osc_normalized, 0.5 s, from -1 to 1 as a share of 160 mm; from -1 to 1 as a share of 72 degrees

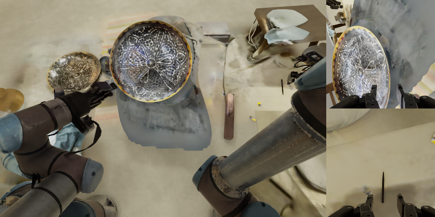R 546 -605 95, 36 -8 -93, 24 97 0, 43. L 400 190 252, 71 -51 -49, -14 57 -81, 36. Camera 71 4 750, 46 1 -89, 1 -100 0

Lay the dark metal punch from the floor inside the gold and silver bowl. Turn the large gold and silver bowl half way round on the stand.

[0.017, -0.002, -0.054, 0.000, 0.000, 0.000, 0.04, 0.001, 0.000, 0.001, 0.001, 0.001, 0.001, 0.17]
